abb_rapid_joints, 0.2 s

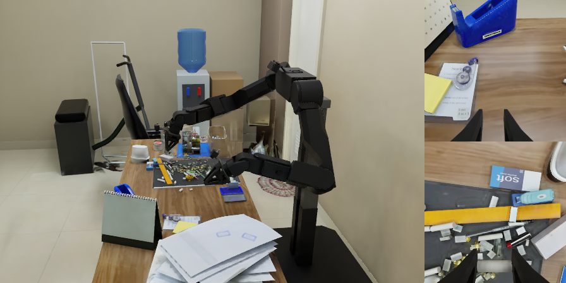R joints -58 20 65 -68 -57 -34 68, 603 -124 116, 37 5 -93, 16 -99 1, 32. L joints -2 -34 -6 110 32 14 -42, 434 326 135, 86 -3 -50, -3 -100 1, 20. Camera 533 1733 824, -8 -94 -34, -100 9 0
T_ROB_R: MoveAbsJ [-57.6,19.7,64.7,-68.1,-56.7,-33.5,68.5], vmax, fine, tool0;
T_ROB_R: g_MoveTo 32.0;
T_ROB_L: MoveAbsJ [-1.8,-33.9,-6.5,110.5,31.7,14.0,-42.0], vmax, fine, tool0;
T_ROB_L: g_MoveTo 19.6;

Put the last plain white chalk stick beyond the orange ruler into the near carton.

T_ROB_R: MoveAbsJ [-55.3,24.5,64.2,-75.3,-56.7,-36.0,69.8], vmax, fine, tool0;
T_ROB_R: g_MoveTo 21.5;
T_ROB_L: g_MoveTo 19.9;
